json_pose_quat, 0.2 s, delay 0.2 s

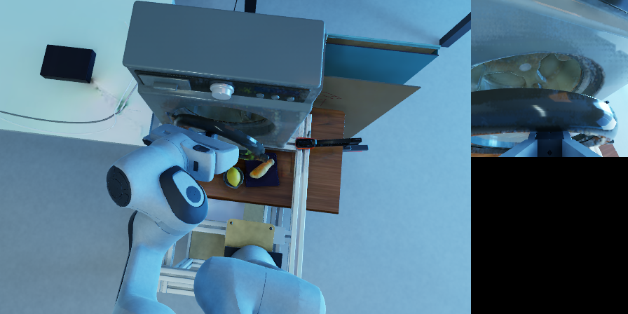R 322 146 323, 55 -42 -72, -26 -91 33, 0. Camera 138 61 1081, 18 3 -98, 12 -99 0
{"arm": {"position": [0.322, 0.146, 0.323], "rotation": [0.201, 0.926, -0.071, 0.312], "gripper": 0.000}}

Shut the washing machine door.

{"arm": {"position": [0.341, 0.136, 0.323], "rotation": [0.178, 0.929, -0.055, 0.321]}}
